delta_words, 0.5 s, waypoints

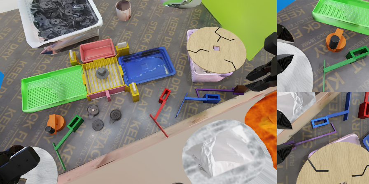R 400 576 320, -32 94 11, 34 0 94, 31. L -375 621 81, -15 85 51, 50 51 -70, 25. Camera 705, 0 90 44, 100 0 0

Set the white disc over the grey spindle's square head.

R right 0 open 1 L right 20 down 29 near 157 tipaway 24 cw 7 tipleft 23 close 1
